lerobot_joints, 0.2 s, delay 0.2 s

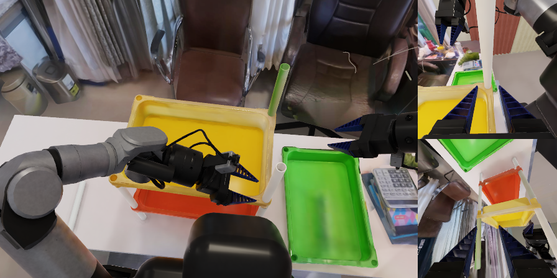R joints 50 -122 -72 -76 -150 79 30, 422 -287 497, 28 58 -77, -90 44 0, 51. L joints 27 156 39 -122 52 -41 35, 277 -81 465, -11 -93 -36, -99 11 0, 51. Camera 7 2 1204, 48 5 -87, 8 -100 -1
{"right_j1.pos": 49.9, "right_j2.pos": -121.6, "right_j3.pos": -71.7, "right_j4.pos": -76.4, "right_j5.pos": -150.5, "right_j6.pos": 78.8, "right_j7.pos": 30.2, "right_grip.pos": 49, "left_j1.pos": 27.2, "left_j2.pos": 155.7, "left_j3.pos": 39.1, "left_j4.pos": -121.7, "left_j5.pos": 52.0, "left_j6.pos": -40.8, "left_j7.pos": 34.5, "left_grip.pos": 49}

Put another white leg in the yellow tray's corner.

{"right_j1.pos": 49.9, "right_j2.pos": -121.6, "right_j3.pos": -71.7, "right_j4.pos": -76.4, "right_j5.pos": -150.5, "right_j6.pos": 78.8, "right_j7.pos": 30.2, "right_grip.pos": 50, "left_j1.pos": 14.6, "left_j2.pos": 151.8, "left_j3.pos": 29.5, "left_j4.pos": -120.8, "left_j5.pos": 44.2, "left_j6.pos": -46.4, "left_j7.pos": 20.9, "left_grip.pos": 45}
